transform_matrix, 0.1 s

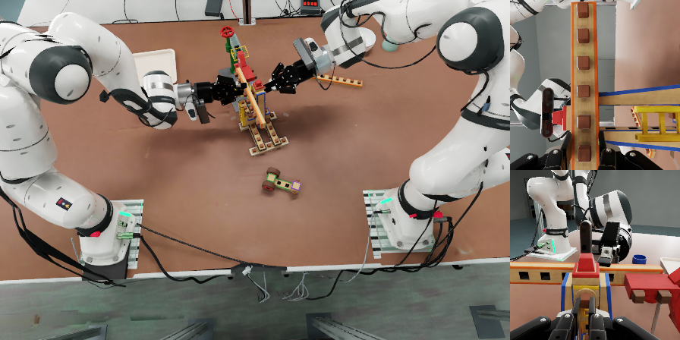R 409 -63 206, -30 92 -26, 95 31 -1, 13. L 408 23 209, 6 -100 1, -1 -1 -100, 31. Camera -257 11 1030, 39 -1 -92, -5 -100 -1
right matrix: -0.073 0.952 -0.296 0.409 0.249 0.305 0.919 -0.063 0.966 -0.007 -0.260 0.206; gripper: 0.013
left matrix: -0.998 -0.005 0.059 0.408 -0.059 -0.006 -0.998 0.023 0.006 -1.000 0.005 0.209; gripper: 0.031

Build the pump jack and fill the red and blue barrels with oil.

right matrix: -0.072 0.952 -0.297 0.409 0.249 0.306 0.919 -0.063 0.966 -0.007 -0.259 0.206; gripper: 0.000
left matrix: -0.998 -0.006 0.059 0.409 -0.058 -0.007 -0.998 0.019 0.006 -1.000 0.006 0.208; gripper: 0.000
